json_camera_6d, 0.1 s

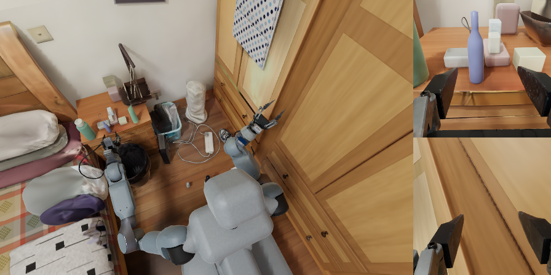R 316 -139 921, 61 -63 -48, 72 70 -1, 60. L -596 -23 1295, -38 -69 61, 92 -33 20, 64. Camera 1632, 0 -52 -86
{"right": {"position": [0.316, -0.139, 0.921], "rotation": [-0.343, 0.339, -0.876, 0.716, 0.698, -0.010], "gripper": 0.060}, "left": {"position": [-0.596, -0.023, 1.295], "rotation": [-0.063, -0.642, -0.764, 0.924, -0.328, 0.199], "gripper": 0.064}}

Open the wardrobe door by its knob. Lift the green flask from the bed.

{"right": {"position": [0.328, -0.140, 0.892], "rotation": [-0.368, 0.374, -0.851, 0.673, 0.739, 0.034], "gripper": 0.060}, "left": {"position": [-0.602, -0.027, 1.295], "rotation": [-0.064, -0.643, -0.763, 0.920, -0.334, 0.203], "gripper": 0.064}}
